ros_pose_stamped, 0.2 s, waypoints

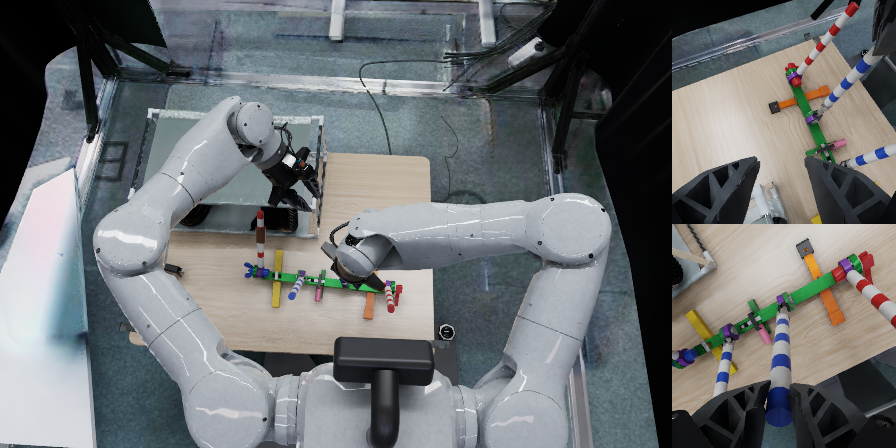R 282 51 263, 5 13 -99, -55 -82 -13, 16. L 445 133 304, -22 -49 -85, -91 42 -1, 31. Camera -23 53 1304, 38 2 -92, 5 -100 0
right_pose: {position: {x: 0.2819, y: 0.0513, z: 0.2629}, orientation: {x: -0.955, y: 0.288, z: -0.003, w: 0.069}}
right_gripper: {position: 0.0160}
left_pose: {position: {x: 0.4447, y: 0.1333, z: 0.3045}, orientation: {x: 0.518, y: -0.809, z: 0.152, w: 0.233}}
left_gripper: {position: 0.0307}

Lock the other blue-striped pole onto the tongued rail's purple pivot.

right_pose: {position: {x: 0.2829, y: 0.0516, z: 0.2597}, orientation: {x: -0.956, y: 0.287, z: -0.002, w: 0.068}}
right_gripper: {position: 0.0011}
left_pose: {position: {x: 0.4447, y: 0.1335, z: 0.3044}, orientation: {x: 0.519, y: -0.809, z: 0.152, w: 0.233}}
left_gripper: {position: 0.0311}
